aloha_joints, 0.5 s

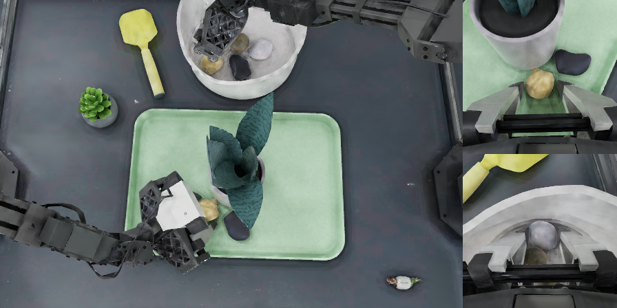R joints -36 40 -14 10 35 -21, 320 48 17, 16 45 -88, 94 -33 0, 39. L joints -19 18 37 92 34 -130, -33 45 16, 35 -62 -70, -87 -49 -1, 49. Camera -152 1 791, 28 -1 -96, -1 -100 1
[-0.331, 0.311, 0.648, 1.612, 0.598, -2.266, 0.79, -0.629, 0.706, -0.238, 0.173, 0.607, -0.365, 0.63]

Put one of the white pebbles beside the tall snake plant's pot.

[-0.368, 0.085, 0.701, 1.321, 0.626, -1.938, 0.88, -0.637, 0.525, -0.125, 0.151, 0.698, -0.343, 0.32]
